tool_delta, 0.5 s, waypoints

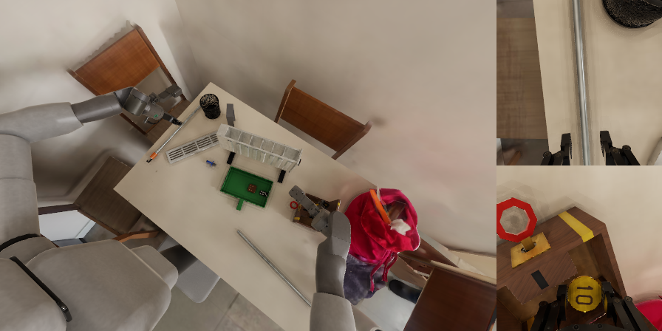R 285 798 39, 23 94 26, 61 -34 72, 35. L -340 809 445, 19 95 25, 80 0 -59, 30. Camera 871, 0 96 27, 100 0 0

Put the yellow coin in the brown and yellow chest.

R501497509500500500493 L500500500500500500499
